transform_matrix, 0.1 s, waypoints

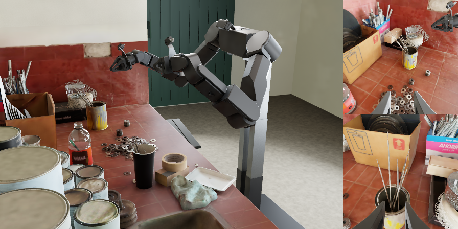R 671 -373 304, 91 26 -32, 28 -96 1, 22. L 607 163 431, 44 -86 -24, -89 -46 0, 24. Base. Camera 1146 1649 792, -35 -87 -34, -93 38 0
right matrix: 0.308 0.278 0.910 0.671 0.094 -0.961 0.261 -0.373 0.947 0.005 -0.322 0.304; gripper: 0.022
left matrix: 0.115 -0.890 0.441 0.607 -0.214 -0.456 -0.864 0.163 0.970 0.005 -0.243 0.431; gripper: 0.024
base: 0.000 0.000 0.000

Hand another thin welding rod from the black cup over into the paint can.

right matrix: 0.312 0.278 0.909 0.670 0.094 -0.961 0.262 -0.373 0.945 0.003 -0.326 0.305
left matrix: 0.113 -0.892 0.438 0.607 -0.212 -0.452 -0.866 0.163 0.971 0.005 -0.240 0.431
